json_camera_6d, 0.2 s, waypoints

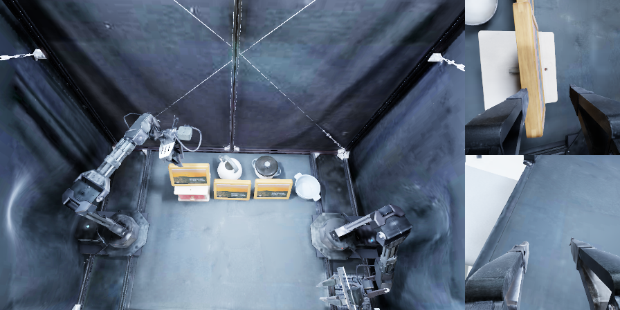R 339 527 1008, -93 25 26, -19 -96 22, 39. L -206 24 1054, 42 65 63, -2 70 -71, 40. Camera 1235, 2 -45 -89
{"right": {"position": [0.339, 0.527, 1.008], "rotation": [-0.307, -0.155, -0.939, -0.195, -0.956, 0.222], "gripper": 0.039}, "left": {"position": [-0.206, 0.024, 1.054], "rotation": [0.909, -0.287, -0.303, -0.015, 0.702, -0.712], "gripper": 0.040}}

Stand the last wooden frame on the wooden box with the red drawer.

{"right": {"position": [0.340, 0.527, 1.007], "rotation": [-0.310, -0.157, -0.938, -0.195, -0.955, 0.224], "gripper": 0.040}, "left": {"position": [-0.219, 0.035, 1.004], "rotation": [0.887, -0.263, -0.379, -0.049, 0.763, -0.645], "gripper": 0.040}}
